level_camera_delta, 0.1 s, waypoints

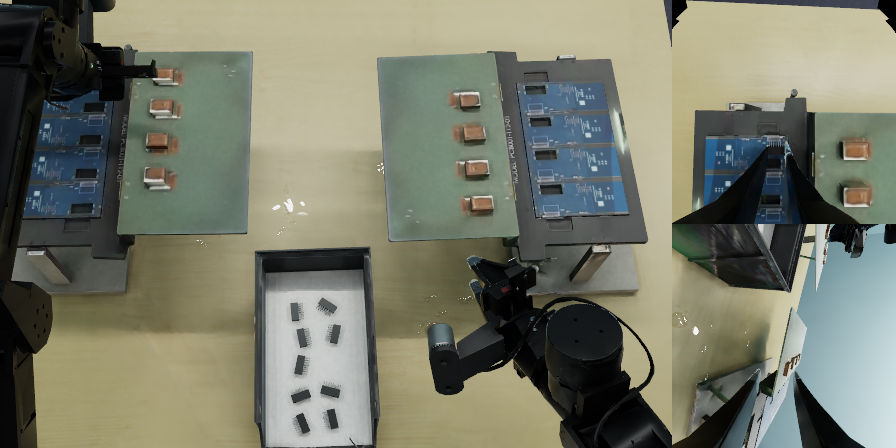R 148 808 300, -42 41 81, -18 -91 36, 35. L -292 821 553, -2 90 43, 100 1 2, 19. Camera 958, 0 91 41, 100 1 0

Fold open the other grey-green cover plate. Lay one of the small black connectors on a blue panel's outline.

R454501495467502502501 L495507501501500500487
